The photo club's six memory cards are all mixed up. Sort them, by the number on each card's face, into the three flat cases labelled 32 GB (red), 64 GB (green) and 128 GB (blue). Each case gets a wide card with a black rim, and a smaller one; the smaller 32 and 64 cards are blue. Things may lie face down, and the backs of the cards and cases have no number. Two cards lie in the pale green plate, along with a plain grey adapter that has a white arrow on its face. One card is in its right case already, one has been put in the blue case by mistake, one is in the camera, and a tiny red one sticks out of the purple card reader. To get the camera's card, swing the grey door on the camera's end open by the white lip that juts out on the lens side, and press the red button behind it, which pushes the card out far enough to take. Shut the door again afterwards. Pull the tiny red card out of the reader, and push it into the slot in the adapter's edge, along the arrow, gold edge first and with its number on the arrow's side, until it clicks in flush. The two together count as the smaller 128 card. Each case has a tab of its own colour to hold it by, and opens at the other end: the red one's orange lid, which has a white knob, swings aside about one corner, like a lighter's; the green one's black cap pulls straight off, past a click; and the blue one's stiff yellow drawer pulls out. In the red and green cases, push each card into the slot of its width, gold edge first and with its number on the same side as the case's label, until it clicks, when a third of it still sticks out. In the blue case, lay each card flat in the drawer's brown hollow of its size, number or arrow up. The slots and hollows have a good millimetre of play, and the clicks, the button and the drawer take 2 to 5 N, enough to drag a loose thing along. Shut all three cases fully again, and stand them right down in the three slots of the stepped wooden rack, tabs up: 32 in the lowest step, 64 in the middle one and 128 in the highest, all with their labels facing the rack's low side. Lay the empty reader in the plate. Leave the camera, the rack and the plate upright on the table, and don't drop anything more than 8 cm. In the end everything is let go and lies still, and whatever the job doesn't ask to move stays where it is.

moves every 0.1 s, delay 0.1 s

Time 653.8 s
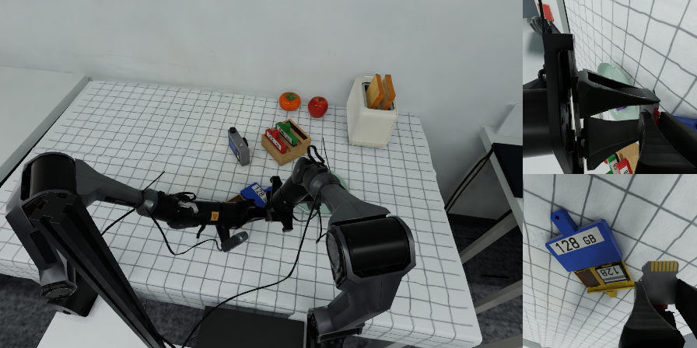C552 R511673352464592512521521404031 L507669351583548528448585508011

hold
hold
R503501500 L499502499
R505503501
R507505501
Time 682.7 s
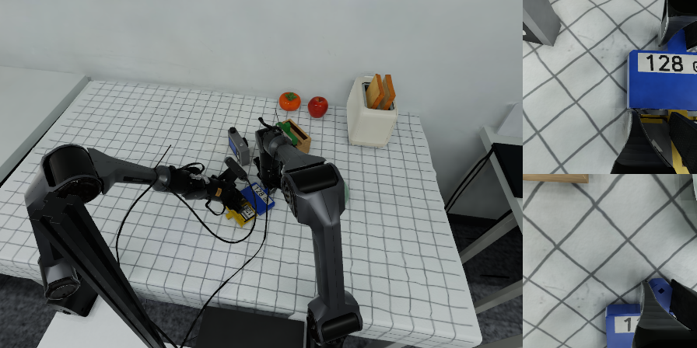C552 R513689384503600502560500420020 L489687375544582537563501422030

hold
hold
L500500500500500500514
L500500500500500500508
L500500500500500500507
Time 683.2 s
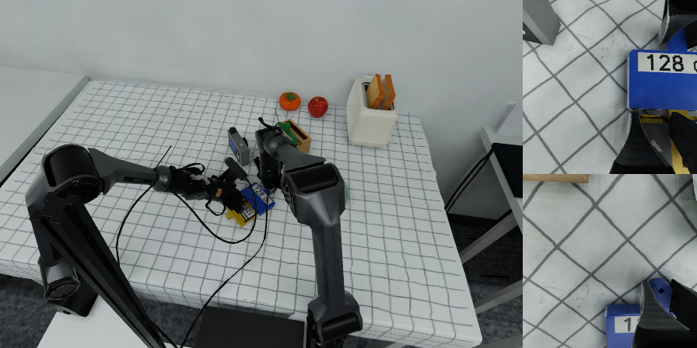C552 R513689384503600502560500420020 L489687375544582537563501422039

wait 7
L500494500
L500488500
L496482495499500501461
L492477491498499502461
L486483481496500505476
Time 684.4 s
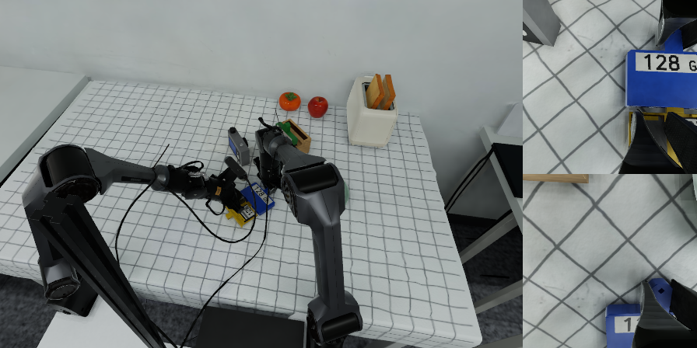C552 R513689384503600502560500420020 L488683373543583536562501422002

L481492472494500508500
L476501467492500510500
L476504468492500510500
L480503474493500508500
L484503478494500506500
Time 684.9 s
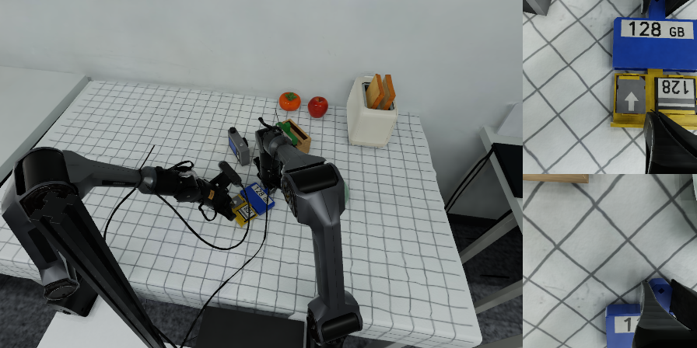C552 R513689384503600502560500420020 L482682363535589529562501421000

L486503482495500505500
L487503484495500505500
L489503487496500504500
L491502489497500503500
L492503491498500502500
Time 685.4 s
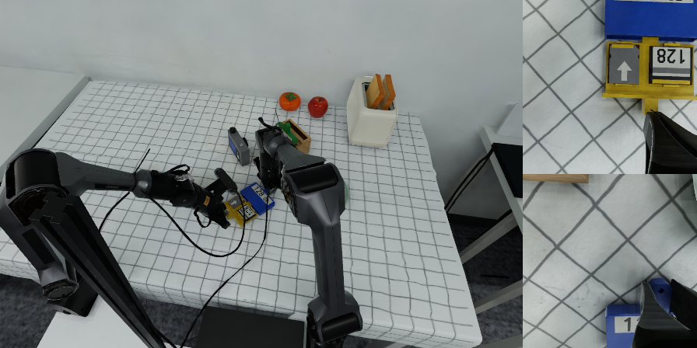C552 R513689384503600502560500420020 L478684358530592525561501421000

L493505493
L494506494
L496504496
L499502498
hold
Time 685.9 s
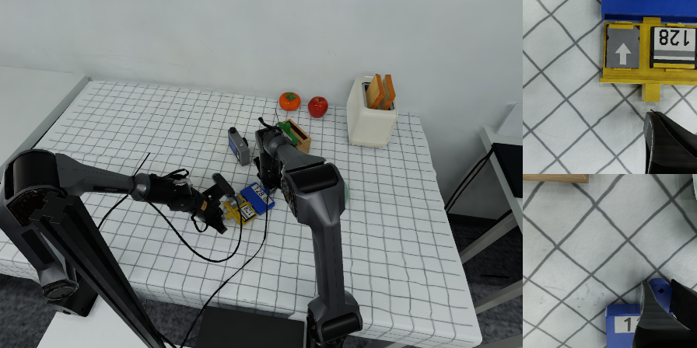C552 R513689384503600502560500420020 L476686356529593523561500421000

hold
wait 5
L501501501
L503503503
L505505504
L504505504
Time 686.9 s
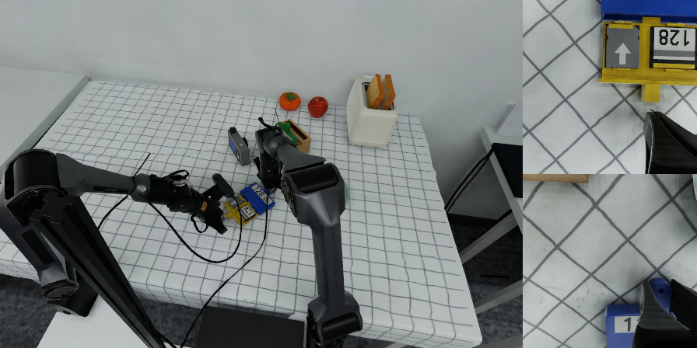C552 R513689384503600502560500420020 L476687356529593523561500421000

L506503506
L508500508
L510500509
L509500509
L509500509
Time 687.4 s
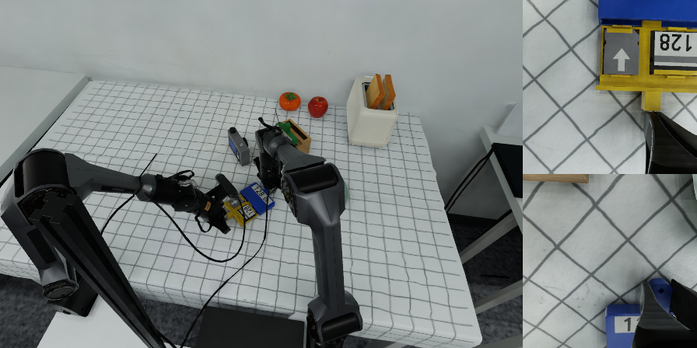C552 R513689384503600502560500420020 L479688357529593523561500421000

L508499508
L509499508
L509498509
L509498509
L509498509
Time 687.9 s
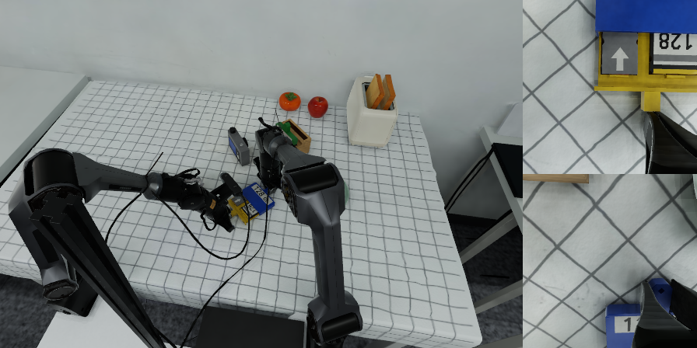C552 R513689384503600502560500420020 L482688359529593523561501420000

L510498509
L510498510
L508498508
L508498508
L508498508
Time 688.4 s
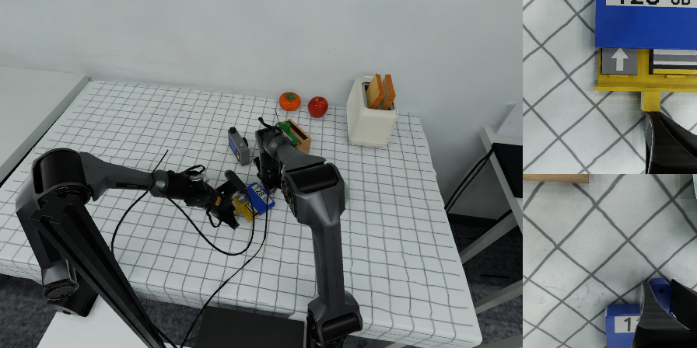C552 R513689384503600502560500420020 L484688361529593523561501421000

L509498509
L510498509
L510498509
L510498509
L508498508
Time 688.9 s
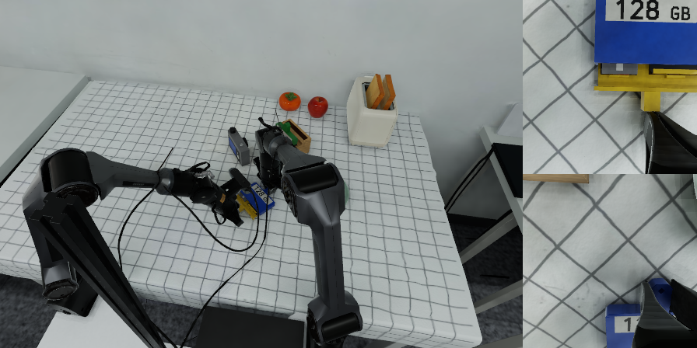C552 R513689384503600502560500420020 L487688363529593523561501421000

L508498508
L508498509
L509497509
L509497509
L509498509
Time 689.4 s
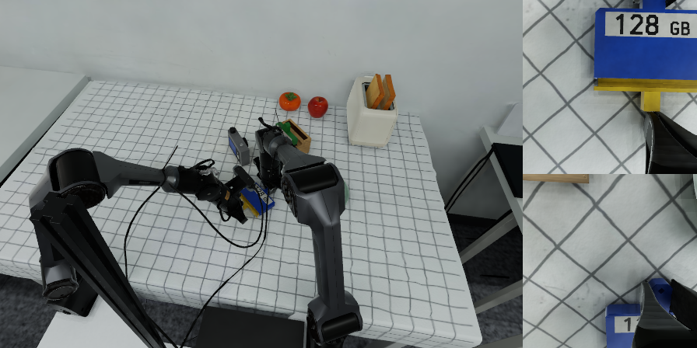C552 R513689384503600502560500420020 L489688365528593523561501421000

L508498508
L507498507
L507497507
L507497507
L506496506
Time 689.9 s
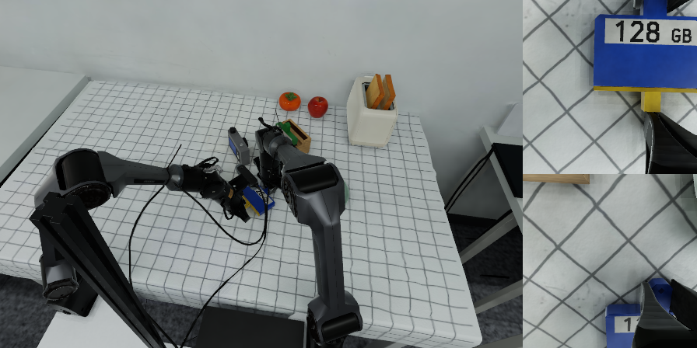C552 R513689384503600502560500420020 L490689366527594522561501421000

L506496506
L506496506
L506496506
L506496507
L506496506
L505496505
R499501498 L504496504
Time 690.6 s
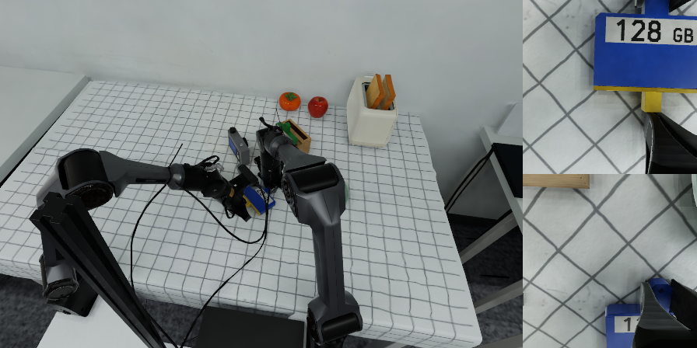C552 R514689384503600503559500419020 L491689366527594522561501421000

R498500497 L504496503
R498500497 L503496503
R498500497 L503497502
R498501497 L503497502
R498501497 L499497500
R498500497 L495497497
R498500497499499500519 L494495495
R498500497499499500519 L492493494
R503490501499499500515 L493489494
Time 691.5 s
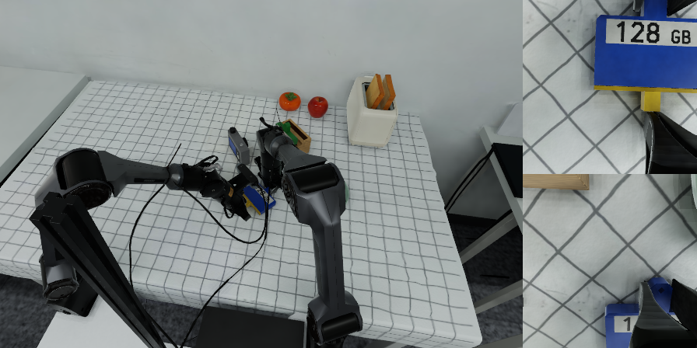C552 R513690383504600501560499420037 L492687367531592524561500421000

R510474508 L490491493498500503500
R519468501505499505500 L488495492497500504500
R527464493508498509500 L487496491497500505500
R525469493509499509500 L487498491497500506500
R525472491510498511500 L487501491497500506500
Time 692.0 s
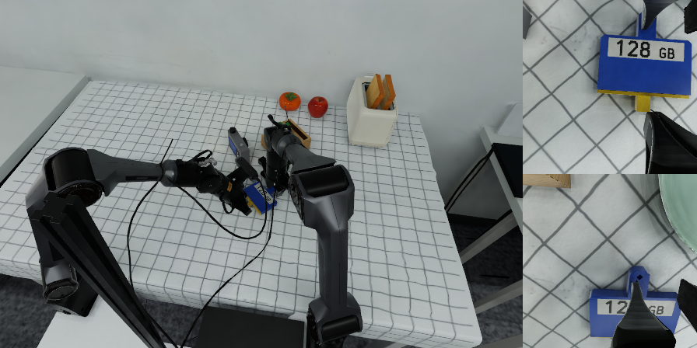C552 R519683378496600503562504421038 L493681368534591525561499421000

R526474487512497512500 L487504491496500506500
R528473484512496513500 L487505491497500506500
R529472482514496514500 L487506491497500506500
R528471481515496515500 L488506490497500506500
R524474484514496513500 L488506491497500506500
